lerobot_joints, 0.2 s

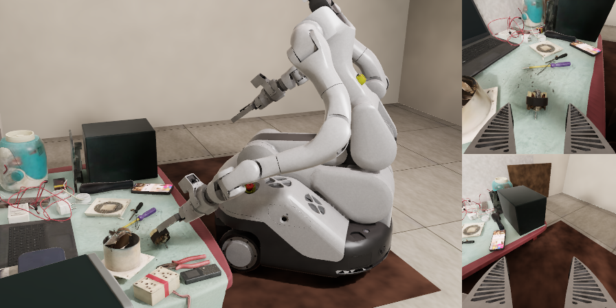R joints -105 0 13 -168 5 -61 6, 348 -283 295, 79 -3 -62, -1 -100 3, 119. L joints 89 25 -27 -102 -10 15 -43, 376 401 104, 69 -31 -65, -41 -91 0, 104. Base. Camera -267 1819 913, 28 -90 -34, -96 -29 0
{"right_j1.pos": -105.0, "right_j2.pos": 0.2, "right_j3.pos": 12.8, "right_j4.pos": -167.6, "right_j5.pos": 5.0, "right_j6.pos": -60.6, "right_j7.pos": 6.2, "right_grip.pos": 99, "left_j1.pos": 89.3, "left_j2.pos": 25.5, "left_j3.pos": -27.3, "left_j4.pos": -101.6, "left_j5.pos": -9.9, "left_j6.pos": 14.8, "left_j7.pos": -43.3, "left_grip.pos": 87, "forward.pos": 0.0, "left.pos": 0.0, "turn_left.pos": 0.0}

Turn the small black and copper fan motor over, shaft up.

{"right_j1.pos": -105.0, "right_j2.pos": 0.2, "right_j3.pos": 12.8, "right_j4.pos": -167.6, "right_j5.pos": 5.0, "right_j6.pos": -60.6, "right_j7.pos": 6.2, "right_grip.pos": 99, "left_j1.pos": 88.6, "left_j2.pos": 25.8, "left_j3.pos": -27.1, "left_j4.pos": -99.7, "left_j5.pos": -9.8, "left_j6.pos": 13.1, "left_j7.pos": -44.0, "left_grip.pos": 86, "forward.pos": -0.3, "left.pos": -0.1, "turn_left.pos": 0.0}
